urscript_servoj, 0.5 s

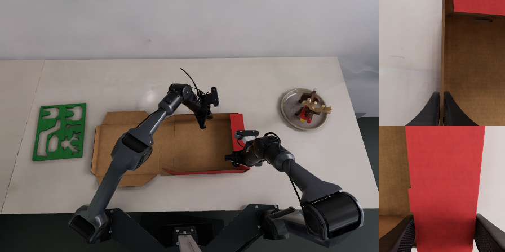R joints 9 86 -38 8 45 11, 212 -216 62, 2 12 -99, 2 -99 -12, 57. L joints -35 154 -136 -34 66 64, 416 -107 37, -5 -53 -85, -100 -2 8, 3. Camera 7 -11 956, 37 -1 -93, -2 -100 0
servoj([0.1587, 1.4948, -0.6616, 0.1376, 0.7869, 0.1911]) # right
rq_move(109) # right
servoj([-0.6116, 2.6883, -2.3784, -0.5871, 1.1492, 1.1118]) # left
rq_move(248) # left

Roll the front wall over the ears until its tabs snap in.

servoj([0.0666, 1.4946, -0.6485, 0.3044, 0.8046, -0.0180]) # right
rq_move(78) # right
servoj([-0.6175, 2.6858, -2.3739, -0.5856, 1.1435, 1.0978]) # left
rq_move(255) # left
